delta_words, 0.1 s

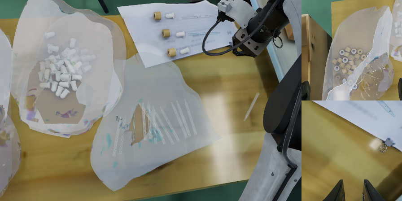R 324 616 479, -5 98 18, 61 -12 78, 22. L -319 394 242, -4 87 49, 100 0 8, 98. Camera 707, 16 88 46, 98 -18 0

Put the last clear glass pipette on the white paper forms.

R right 21 up 8 near 38 tipnear 4 cw 26 tipleft 3 L right 0 tipaway 0 open 1
